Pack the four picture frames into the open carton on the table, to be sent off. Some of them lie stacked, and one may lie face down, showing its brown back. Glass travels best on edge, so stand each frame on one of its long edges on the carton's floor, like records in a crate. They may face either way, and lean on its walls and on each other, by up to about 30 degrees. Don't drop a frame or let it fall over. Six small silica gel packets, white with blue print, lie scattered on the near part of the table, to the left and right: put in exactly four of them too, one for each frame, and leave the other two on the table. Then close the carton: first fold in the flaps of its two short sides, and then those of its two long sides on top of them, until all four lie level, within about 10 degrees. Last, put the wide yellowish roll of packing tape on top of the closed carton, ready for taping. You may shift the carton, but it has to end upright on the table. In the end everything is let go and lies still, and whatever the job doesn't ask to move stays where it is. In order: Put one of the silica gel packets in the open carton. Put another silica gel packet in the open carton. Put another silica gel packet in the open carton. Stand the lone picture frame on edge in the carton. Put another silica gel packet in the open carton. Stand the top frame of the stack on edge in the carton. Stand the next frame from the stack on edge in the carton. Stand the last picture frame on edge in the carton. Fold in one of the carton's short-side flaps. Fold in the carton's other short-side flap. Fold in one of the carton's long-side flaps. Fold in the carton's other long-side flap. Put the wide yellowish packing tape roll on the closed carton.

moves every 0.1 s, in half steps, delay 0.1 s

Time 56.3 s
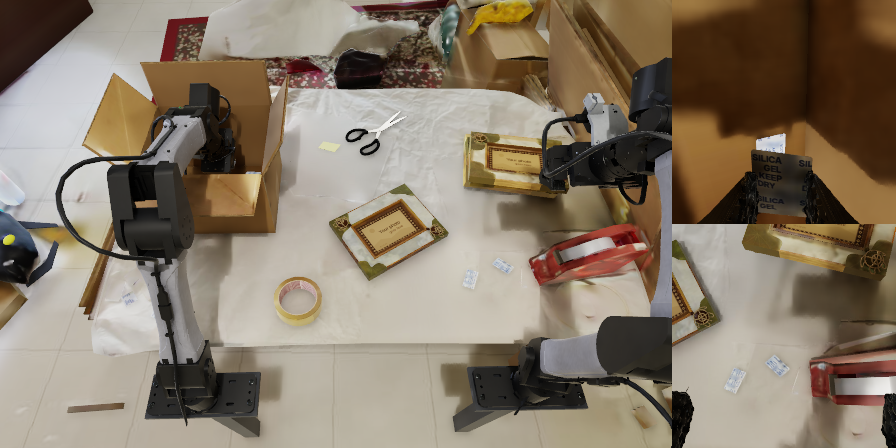C557 R595638363496589545600502504094 L430696423501590544500456590024

L507584530502498500500
L506566522
L505558514
L507546505
L506538501
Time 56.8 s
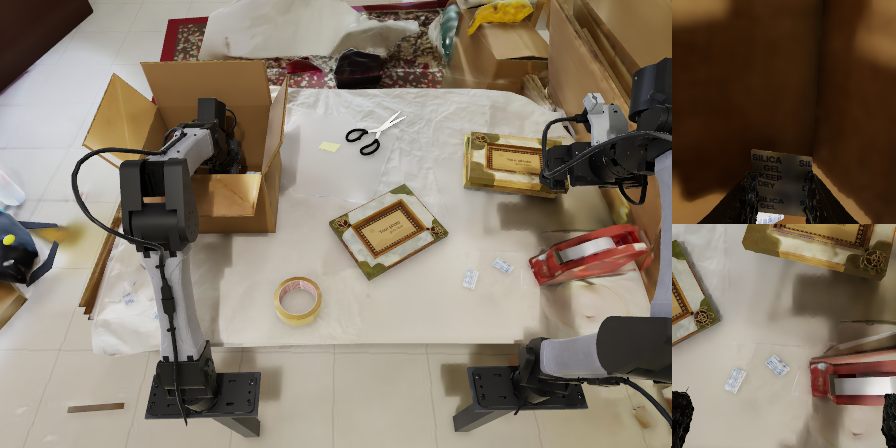C557 R595638363496589545600502504094 L430704426501589546500454589024

L506534499494498501500
L506534497492498501500
L504534498492500501500
L504534498492500501500
L504526500
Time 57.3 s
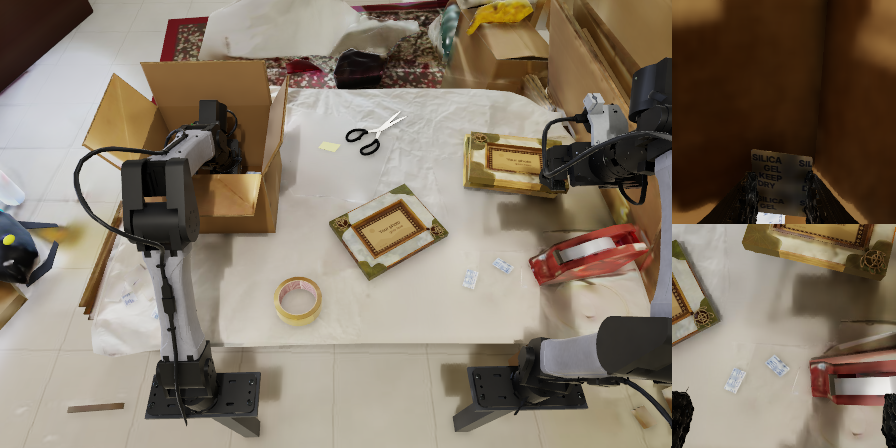C557 R595638363496589545600502504094 L430707426501590545499455590024

L502510502
L500496504
L498494504
L496494504
L496498500
